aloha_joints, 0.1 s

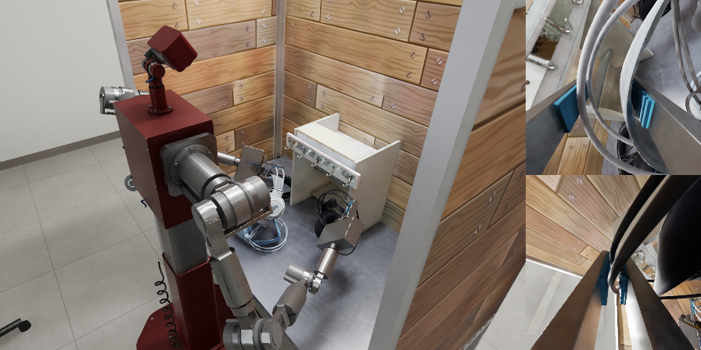R joints 94 -62 53 83 36 36 -60, 463 -325 337, 87 39 29, -6 67 -74, 8. L joints -72 -105 135 -114 20 38 66, 444 42 267, 77 -57 -31, -50 -23 -83, 45. Camera -288 -869 1057, 48 67 -56, 81 -58 0
[-1.252, -1.839, 2.364, -1.998, 0.352, 0.661, 1.152, 0.61, 1.647, -1.076, 0.926, 1.450, 0.632, 0.636, -1.045, 0.11]

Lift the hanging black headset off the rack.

[-1.183, -1.981, 2.378, -1.849, 0.627, 0.463, 1.243, 0.01, 1.629, -1.053, 0.918, 1.428, 0.622, 0.708, -1.014, 0.00]
